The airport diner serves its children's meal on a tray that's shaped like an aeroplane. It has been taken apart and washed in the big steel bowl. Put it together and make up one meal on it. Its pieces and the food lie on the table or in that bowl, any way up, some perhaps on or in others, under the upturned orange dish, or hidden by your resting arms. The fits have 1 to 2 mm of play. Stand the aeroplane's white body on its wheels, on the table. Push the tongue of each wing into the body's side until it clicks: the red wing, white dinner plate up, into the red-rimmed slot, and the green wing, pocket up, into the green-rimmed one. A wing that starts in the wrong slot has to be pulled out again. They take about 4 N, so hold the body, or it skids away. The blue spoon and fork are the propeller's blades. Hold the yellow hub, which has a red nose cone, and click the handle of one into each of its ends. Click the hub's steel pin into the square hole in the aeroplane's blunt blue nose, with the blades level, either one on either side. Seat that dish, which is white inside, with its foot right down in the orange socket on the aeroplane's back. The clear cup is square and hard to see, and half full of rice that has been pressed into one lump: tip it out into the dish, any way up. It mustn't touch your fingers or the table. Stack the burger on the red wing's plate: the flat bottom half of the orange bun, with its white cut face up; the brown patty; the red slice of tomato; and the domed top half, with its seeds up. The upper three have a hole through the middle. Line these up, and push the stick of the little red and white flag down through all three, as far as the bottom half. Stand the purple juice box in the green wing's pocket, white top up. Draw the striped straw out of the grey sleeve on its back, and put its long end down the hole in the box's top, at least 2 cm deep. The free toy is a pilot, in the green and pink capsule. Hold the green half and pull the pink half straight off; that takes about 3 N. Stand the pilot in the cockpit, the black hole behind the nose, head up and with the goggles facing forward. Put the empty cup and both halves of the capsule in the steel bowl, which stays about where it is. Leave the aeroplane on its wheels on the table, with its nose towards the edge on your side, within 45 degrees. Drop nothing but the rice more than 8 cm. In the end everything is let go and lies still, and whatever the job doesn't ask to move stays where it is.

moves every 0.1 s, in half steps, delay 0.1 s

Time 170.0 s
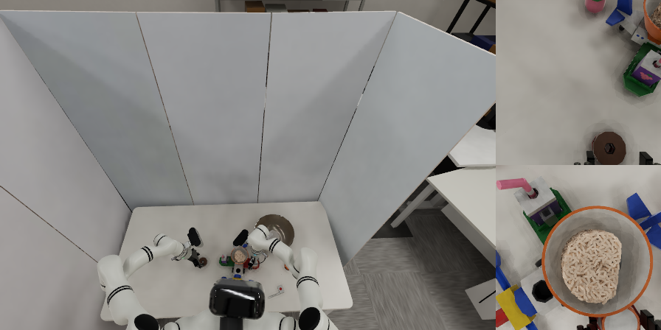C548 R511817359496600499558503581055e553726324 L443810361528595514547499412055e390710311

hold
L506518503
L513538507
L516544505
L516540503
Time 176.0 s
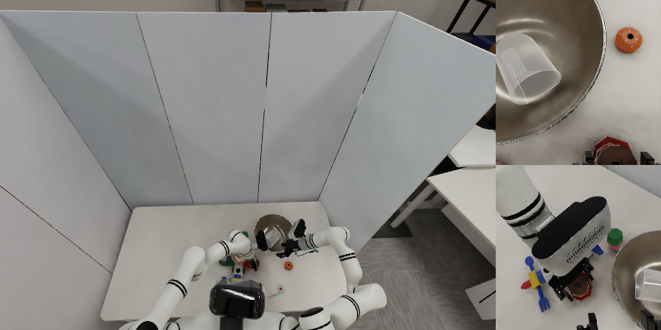C548 R541778361445582515548517586055e598720298 L514813359525597506518501402057e456714321

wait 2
L500486500
L498474500
L494462505
L489456507
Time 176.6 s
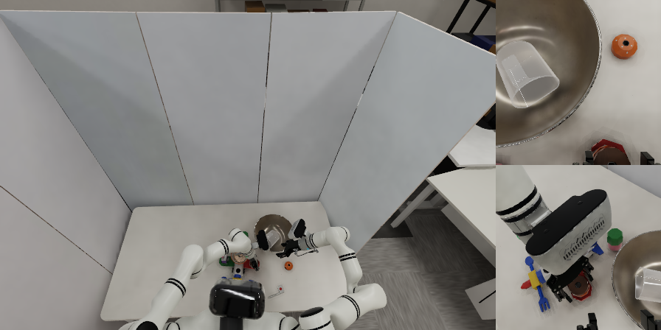C548 R541778361445582515548517586055e598720298 L515809358525597505519500402058e454712322

L489452507
L486454505
L470454507502498502500
L457454508502496500500
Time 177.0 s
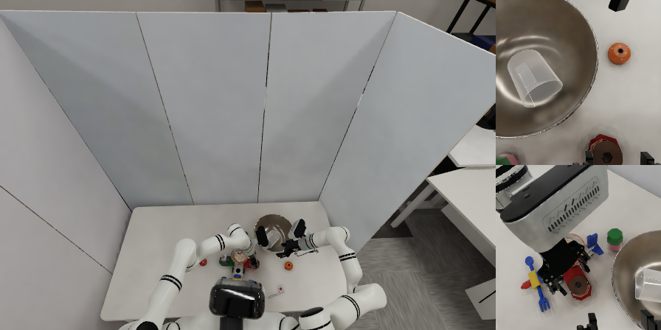C548 R541778361445582515548517586055e598720298 L514801358525597505519500402058e449708326

L419462511502490498500
L391468512502486498500
L371480515502484500500
L373486515502484498500
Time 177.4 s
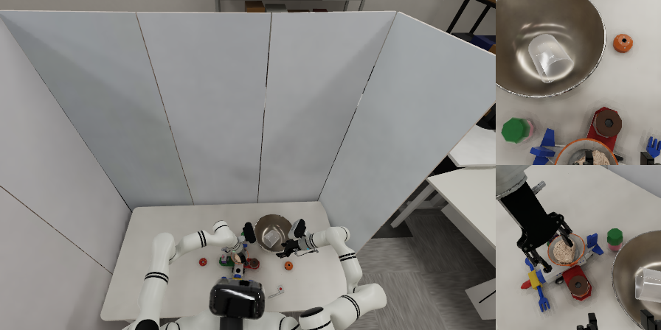C548 R541778361445582515548517586055e598720298 L498791358527596507525500403058e429703329

L372496511502484498500
L374500511502482496500
L376504509502482496500
L376508509502484496500
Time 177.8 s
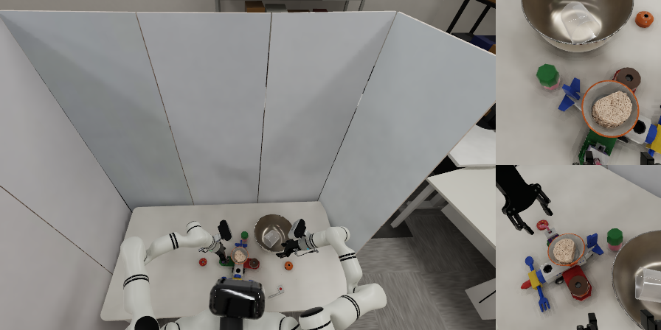C548 R541778361445582515548517586055e598720298 L474790360528595511535501406058e406702323

L380520507500484496500
L380530505500482496500
L400550501500484498500
L416566501500486498500e468546451
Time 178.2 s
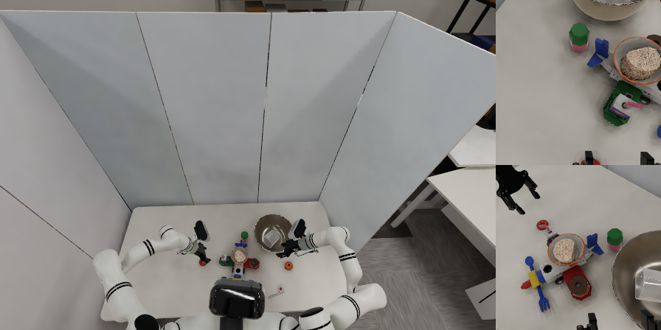C548 R541778361445582515548517586055e598720298 L451795362530594515545500410058e390704313

L455574496500494498500e491556469
L483578491
L503560494
L502544496
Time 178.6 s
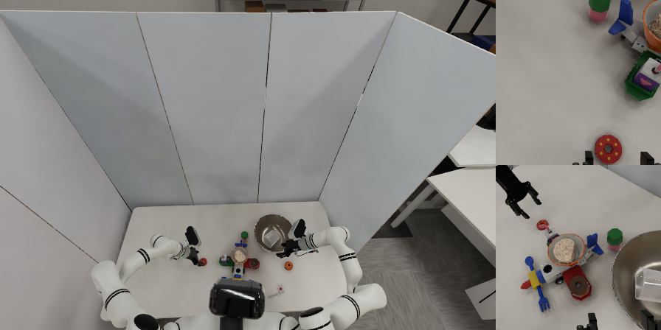C548 R541778361445582515548517586055e598720298 L442807362530594517548500412058e388712307

L502522496
L499508494
hold
hold
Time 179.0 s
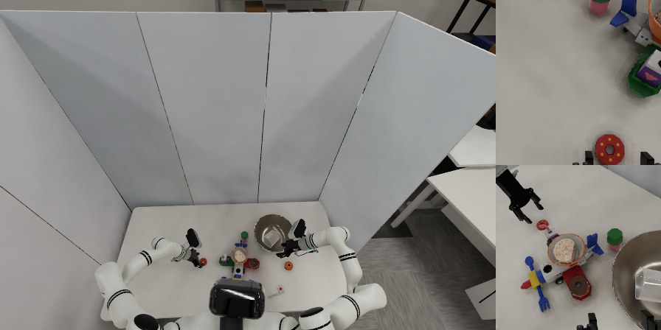C548 R541778361445582515548517586055e598720298 L442812361530594517548500412058e390716307

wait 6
L506520503
L515540507
L519544506
L521536508
L516526505
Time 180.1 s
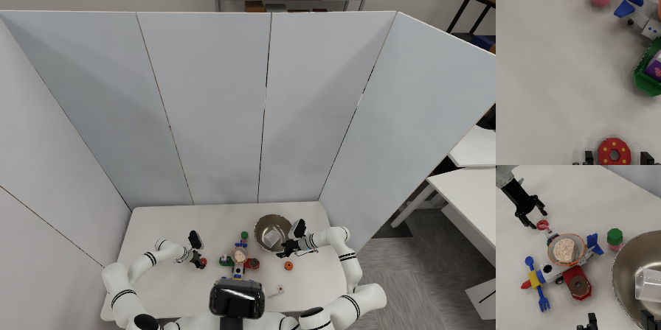C548 R541778361445582515548517586055e598720298 L444819363530594517548500413058e393719308

L514520503
L506510503
L504504502
L504500502500500500466
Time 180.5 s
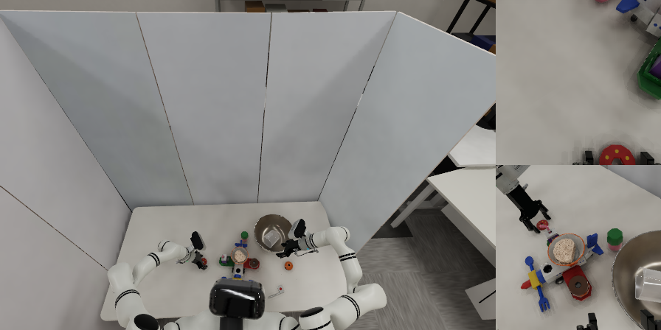C548 R541778361445582515548517586055e598720298 L445823363530594517548500413058e396722308

L502500502500500500466
L502500502500500500477
L502500502500500500485
L502500500500500500485
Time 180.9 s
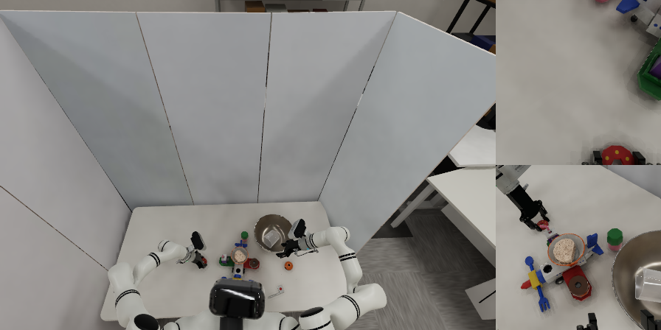C548 R541778361445582515548517586055e598720298 L446823363530594517548500413039e396722308

L500500500500500500485
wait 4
L500486500
L500472500
L498450502
L496434504
L497408506
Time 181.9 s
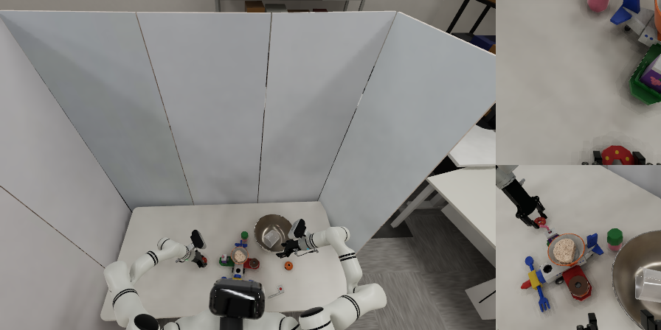C548 R541778361445582515548517586055e598720298 L446816363530594516549499413039e393717309

L498388504
L519388506
L538400503502502502490
L574420498502506502490e529474536
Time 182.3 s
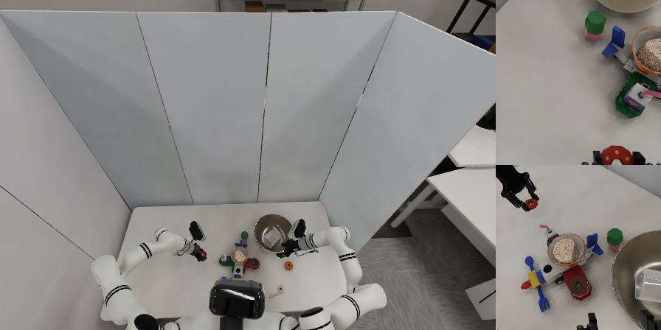C548 R541778361445582515548517586055e598720298 L450795363530594516549499413039e390707312

L594438498500506504490e552486548
L616462492500506502490
L626474493502506502490
L628492489500508504490
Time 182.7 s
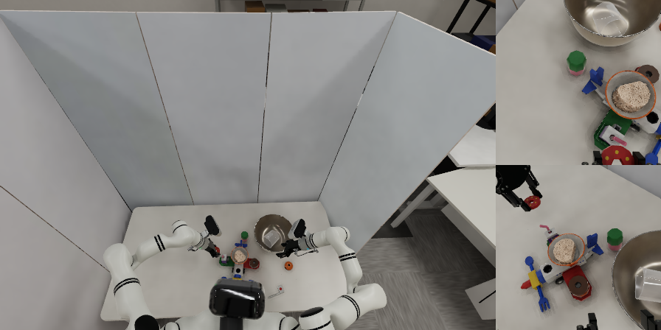C548 R541778361445582515548517586055e598720298 L469784362529594516548500412039e401703320

L628498491500508502490
L628508489500508502490
L626516489500506502490
L621530485500506502490e621528503
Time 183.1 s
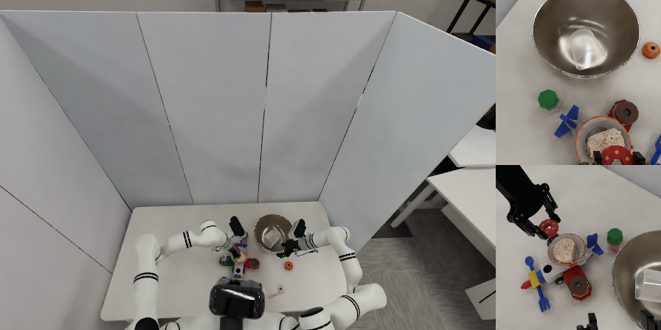C548 R541778361445582515548517586055e598720298 L494784361527595515545501411039e422704328

L615540486500506502490e620530491
L579572483
L549594486
L517586490
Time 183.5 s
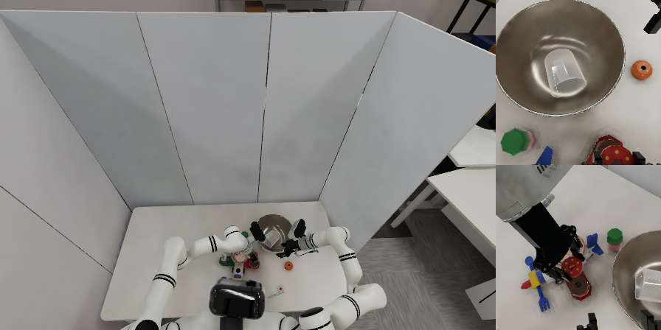C548 R541778361445582515548517586055e598720298 L512795360527595515543502410039e441709327

L509562491
L502538496
L500526496
L500514498
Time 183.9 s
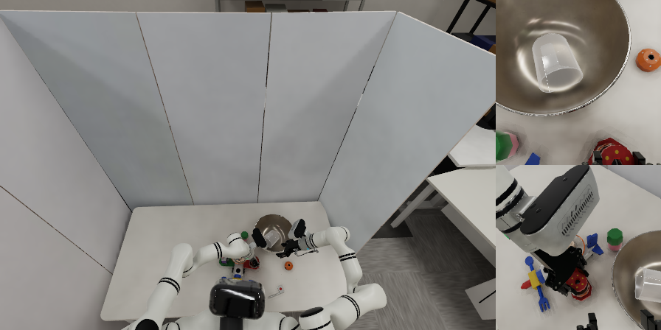C548 R541778361445582515548517586055e598720298 L514807359527595515543502410039e446715324

L500506498
hold
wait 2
L498508500
L498514498498498502490
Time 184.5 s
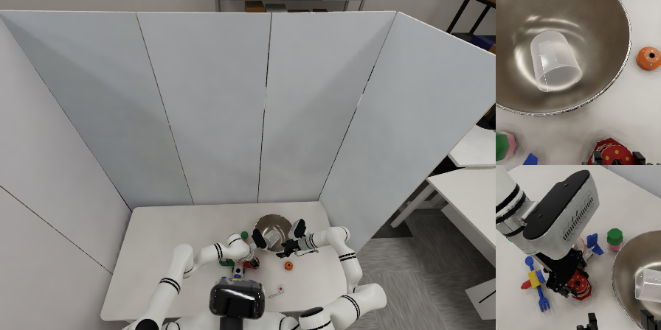C548 R541778361445582515548517586055e598720298 L514808359527595515543502410039e446716323

L496514498
L502508496
L504502498500500500516
L502500500500500500516
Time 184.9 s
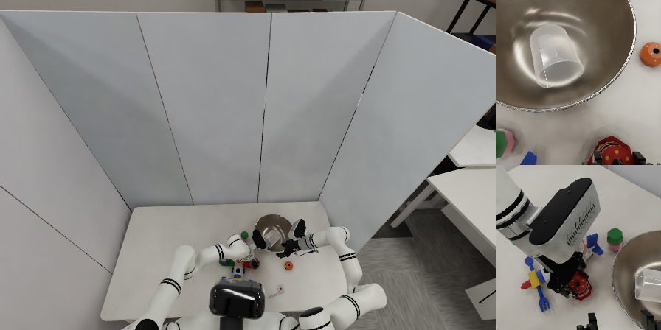C548 R541778361445582515548517586055e598720298 L513810359526596514543502410040e447717323

L500500500500500500512e501488506
Le499488506
L502496504
hold
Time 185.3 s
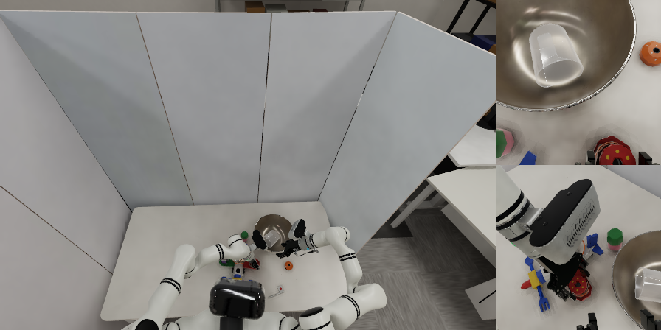C548 R541778361445582515548517586055e598720298 L514810359526596514543502410053e448716323

hold
hold
hold
hold
